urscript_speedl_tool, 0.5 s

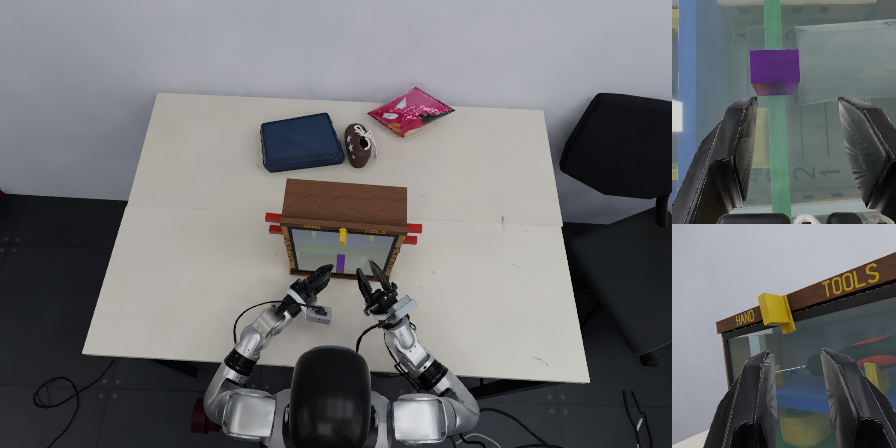R 77 853 292, -44 -56 71, 80 11 58, 27. L 0 971 325, 72 4 70, -3 100 -3, 44. Camera 1096, 2 91 42, 100 -2 0

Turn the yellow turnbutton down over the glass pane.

speedl(in_tool([0.008, 0.025, -0.032, 0.06, 0.00, 0.05]), a=5) # right
rq_move(169) # right
speedl(in_tool([-0.043, -0.001, -0.078, 0.02, -0.02, -0.01]), a=5) # left
rq_move(119) # left
